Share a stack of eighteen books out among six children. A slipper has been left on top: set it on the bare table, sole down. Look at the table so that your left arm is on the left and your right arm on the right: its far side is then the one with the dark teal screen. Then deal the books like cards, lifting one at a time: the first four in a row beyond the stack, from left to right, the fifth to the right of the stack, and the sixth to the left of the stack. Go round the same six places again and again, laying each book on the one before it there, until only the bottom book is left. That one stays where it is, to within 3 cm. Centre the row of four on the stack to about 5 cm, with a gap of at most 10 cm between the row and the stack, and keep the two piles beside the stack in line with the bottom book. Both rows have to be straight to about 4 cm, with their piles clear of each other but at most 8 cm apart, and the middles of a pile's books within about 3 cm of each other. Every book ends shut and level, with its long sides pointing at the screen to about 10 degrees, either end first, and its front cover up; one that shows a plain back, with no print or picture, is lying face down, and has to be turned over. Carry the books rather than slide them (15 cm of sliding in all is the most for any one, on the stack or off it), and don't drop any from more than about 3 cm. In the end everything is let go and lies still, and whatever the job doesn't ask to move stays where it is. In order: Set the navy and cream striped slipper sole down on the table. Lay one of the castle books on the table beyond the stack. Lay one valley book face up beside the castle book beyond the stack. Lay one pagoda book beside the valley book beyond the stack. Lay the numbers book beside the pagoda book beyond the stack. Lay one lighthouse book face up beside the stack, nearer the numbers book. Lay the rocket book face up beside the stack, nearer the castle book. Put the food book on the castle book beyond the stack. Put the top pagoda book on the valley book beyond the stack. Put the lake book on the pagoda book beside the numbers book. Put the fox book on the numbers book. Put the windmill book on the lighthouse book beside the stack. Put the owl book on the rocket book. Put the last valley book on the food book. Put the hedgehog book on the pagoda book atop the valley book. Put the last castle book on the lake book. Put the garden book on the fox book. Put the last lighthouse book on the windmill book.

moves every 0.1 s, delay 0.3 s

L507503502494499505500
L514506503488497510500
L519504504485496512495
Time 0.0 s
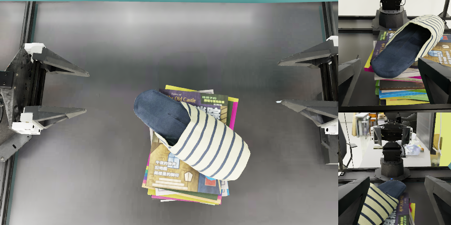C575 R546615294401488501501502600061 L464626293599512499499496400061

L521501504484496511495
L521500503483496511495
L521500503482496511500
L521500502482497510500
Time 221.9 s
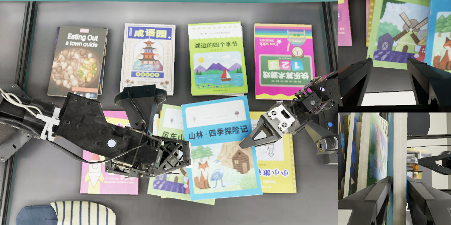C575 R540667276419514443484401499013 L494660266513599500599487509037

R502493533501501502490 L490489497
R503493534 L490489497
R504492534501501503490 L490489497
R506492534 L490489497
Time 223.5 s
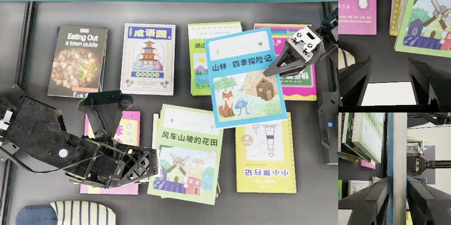C575 R555659315419518444480402497013 L481655262513599500599487509037

R523504530501503494490 L493493500
R526507529501502492490 L493494499
R527508528501503492490 L494494499
R529511526500504492490 L493494499
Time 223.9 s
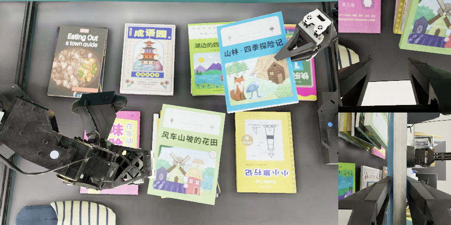C575 R562660324421524444472404497013 L478654261514599500599486509037

R531513524500504491490 L492495499
R532514523500504491490 L493494499
R531516520500505492490 L493495500
R527517516501504493490 L493495500
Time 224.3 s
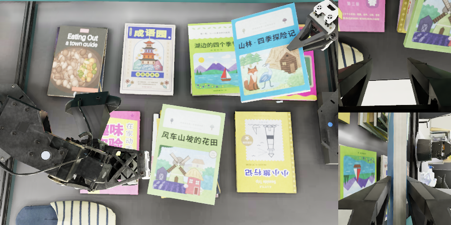C575 R571664332423533446462408498013 L476653261514599500599486509037

R523516513501503494490 L494495499
R518513511501503496490 L495495500
R513512509501502498490 L496495499
R509511508 L496495499
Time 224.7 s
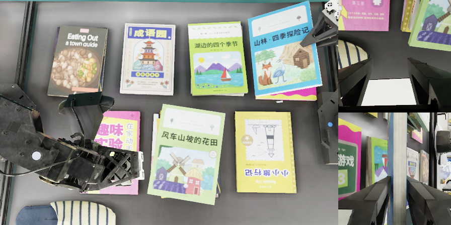C575 R582670337425541449453412500013 L474653261514599500599486509037

R507510507501501499490 L497496500
R505509506 L497497500
R505508506 L498496500
R504507506 L497497500
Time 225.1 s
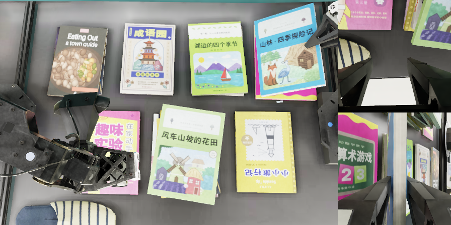C575 R586674338426544449449414500013 L472652260514599500599486509037

R504507506501502500490 L498497501
R504506506 L498496500
R503504505 L499496500
R502501504 L499496500
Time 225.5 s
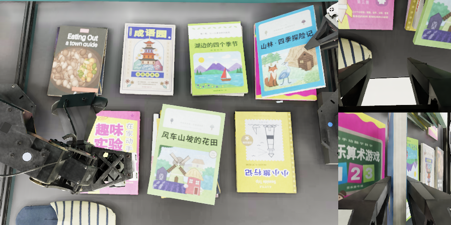C575 R587677338426545449448414500013 L471652260514599500599486509037

R501500504 L499497500
R501500504 L500497500
R501500503 L500498501
R501500504
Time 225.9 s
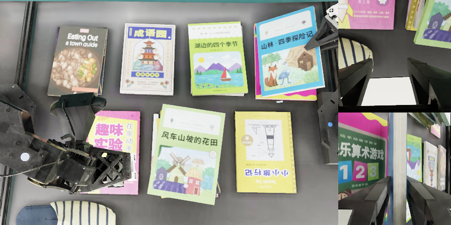C575 R587678339426545450448415500013 L471652260514599500599486509037

R501500504
R501499503
hold
hold
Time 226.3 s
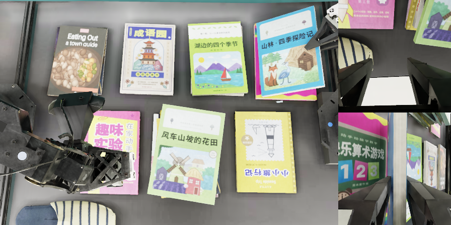C575 R588679339426545451448415500013 L471651260515599499599486509037

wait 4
R499504498 L504501498501505501500
R498508495500501500490 L508501497502510501500
R499511494504500499514 L513501494503514501500
R500512494508499499500 L515501494503515501500
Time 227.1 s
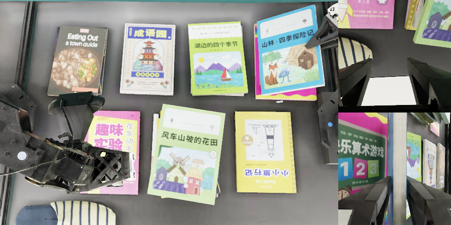C575 R588679340425545451448414500013 L471651260515599499599485508037

R502512495511498498514 L516502494503515501500
R502511495512497497500 L516502494503515501500
R502511495512497497516 L516503494503515501500
R502511494511496498515 L516503494503515502500
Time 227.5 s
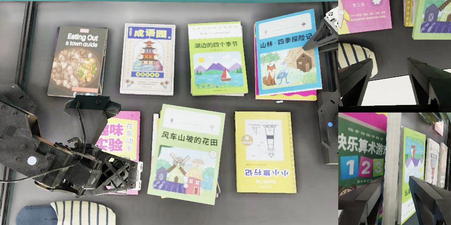C575 R588682339425548454449414493026 L474652259514599500599487492037

R503511494511497498522 L515503494503515502500
R504511494511497497515 L515502494503515501500
R515507495508498497510 L516504495503514501500
R525502495505498498500 L515503494503515501500
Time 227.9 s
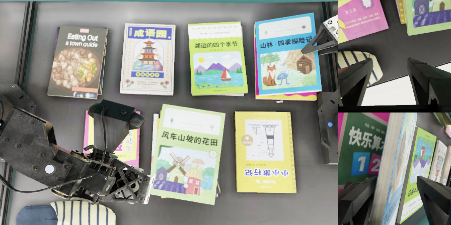C575 R588685338427555459448417479046 L478653257512599501596489473037

R534499496 L515503495503515501500
R537498496 L515504494503515501500
R525486500 L515504494502515501500
R512475503500497500500 L515503495502515502500
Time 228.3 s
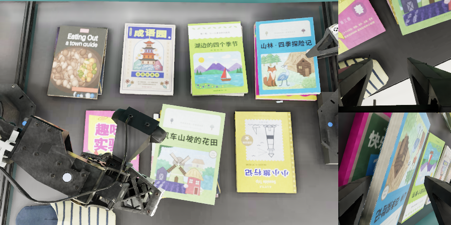C575 R594687337429560463448420471060 L482654256510599503589492455037

R494475503499494501500 L515504495502514502500
R483481502499492502500 L514504494502514501500
R470489498498489503500 L515504494502515501500
R462493496498489504500 L515505495502515501500
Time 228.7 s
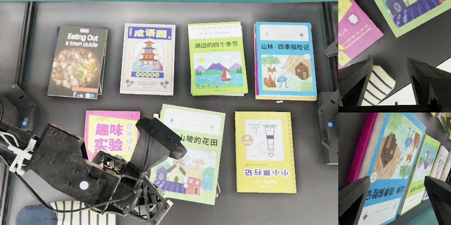C575 R601681338428559462449419470060 L486656254508600504579496438037

R473497497498492502500 L511502496501510501500
R472499495497493502500 L511502497501509500500
R468499494497493503500 L512503496502511501500
R473500494497494502500 L510502497502508500500
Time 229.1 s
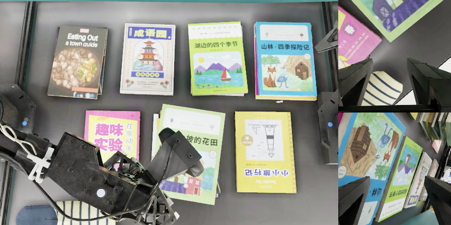C575 R591676337430554453457416466060 L490658252507600506567500425037

R471500493497494503500 L510502497501509501500
R468499492496494503500 L512502495501512500500
R473499492497495502500 L510502497501509501500
R470499492496494502496 L510502496501509500500
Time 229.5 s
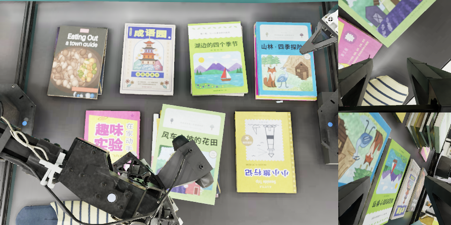C575 R582675336432550447463414466060 L493660252506600507558502418037

R466499492496494502500 L512503496501511500500
R471499492497495501500 L510503496501509500500
R469499491496495501500 L510502497501509501500
R466500493496494502500 L511502496501512501500
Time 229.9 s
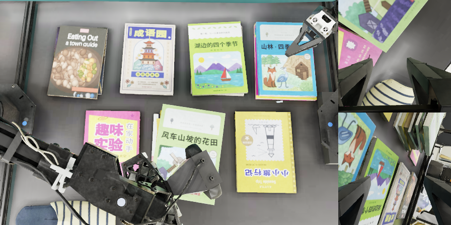C575 R571674334433545441469411467058 L495662251505600508547505412037

R470500493497495501500 L509502496501510500500
R468499492497494501500 L510502496501509500500
R465499492496494501500 L510503496501510501500
R468500492497494501500 L510501496500510500500
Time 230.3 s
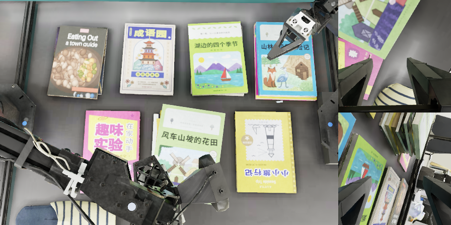C575 R560674331436540435474408469057 L497664250503600509535507407037

R466500489497493501500 L509502497500510500500
R464500489497494501500 L510503496500510500500
R465500488497494501500 L510502496500509500500
R464500486497493500495 L510503496501509500500
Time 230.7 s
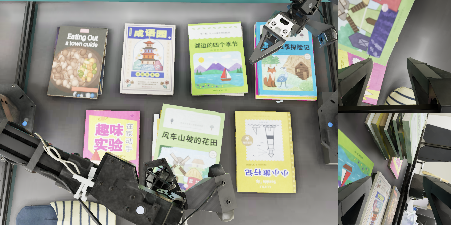C575 R549673329440536429479407471057 L499666249502599510523509403037

R463499485497492501495 L510502496501510501500
R463500483497492501500 L510502496501510500500
R464500480498492501500 L509503496500510500500
R464501479498492501500 L509504496500510500500
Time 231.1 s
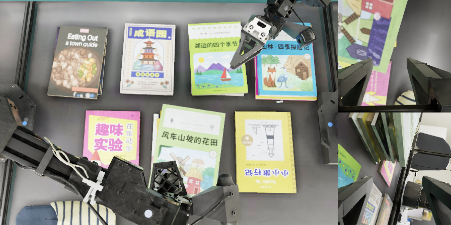C575 R537673325445532423483405473053 L502668248502599511511511401037

R466501479498492501500 L509503496500509500500
R470504477498493500500 L509504496500508500500
R475505478498495500500 L508505497500506500500
R479506481499496500500 L507504497500505499500
